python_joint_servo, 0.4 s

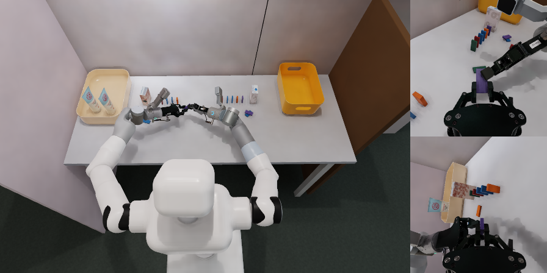R joints 42 15 -38 -65 104 38 -13, 622 13 96, 54 76 -36, 8 -47 -88, 6. L joints -59 32 69 -54 -58 10 -45, 617 48 90, 38 -87 -33, -89 -44 15, 19. Camera -193 -46 1184, 50 -1 -87, -3 -100 -1
right.servo_j([0.733, 0.255, -0.663, -1.139, 1.824, 0.664, -0.232])
right.gripper.move(0.006)
left.servo_j([-1.027, 0.564, 1.201, -0.944, -1.014, 0.182, -0.791])
left.gripper.move(0.019)

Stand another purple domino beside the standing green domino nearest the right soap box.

right.servo_j([0.734, 0.253, -0.663, -1.136, 1.825, 0.664, -0.233])
right.gripper.move(0.000)
left.servo_j([-1.025, 0.569, 1.202, -0.950, -1.010, 0.177, -0.786])
left.gripper.move(0.035)
